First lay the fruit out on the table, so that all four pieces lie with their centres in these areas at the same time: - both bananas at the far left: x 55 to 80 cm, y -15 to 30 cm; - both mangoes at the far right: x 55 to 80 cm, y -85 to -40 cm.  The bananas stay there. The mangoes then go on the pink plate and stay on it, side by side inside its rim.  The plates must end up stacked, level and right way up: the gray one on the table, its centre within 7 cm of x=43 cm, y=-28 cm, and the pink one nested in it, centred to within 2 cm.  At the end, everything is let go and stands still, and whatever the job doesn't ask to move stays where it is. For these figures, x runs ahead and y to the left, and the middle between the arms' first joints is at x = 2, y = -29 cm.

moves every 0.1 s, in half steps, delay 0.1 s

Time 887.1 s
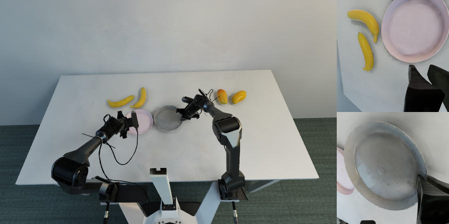C557 R512742392461592506591540491003 L431721374497586551519550416025

R498516510 L552520457512522493500
R499506512 L535510474510516496500
R499502512504500500514 L529512481508514496500
R499502512504500500514 L527514483506512498500
R501504512502500500510 L527516483504512498500
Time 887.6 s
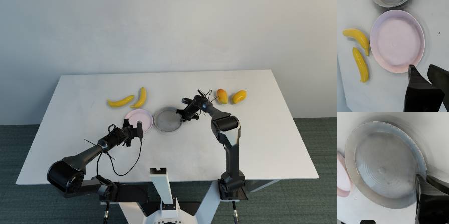C557 R512745391461592504592539489011 L440727365505584554507553416025

R500504508 L521512487504510496500
R500506504 L516512497502506498500
R500504502 L510514504500504500500
L508516506
L506516508498502502500
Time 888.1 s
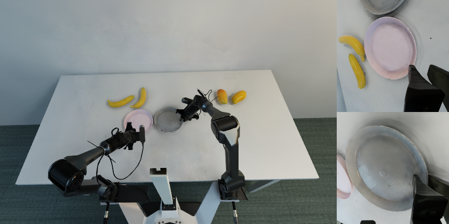C557 R512745393461592504591539489016 L443730363507585553504553415025

L508516508496502502500
L508514508
L508508510498502500500
L508502510
L508496510
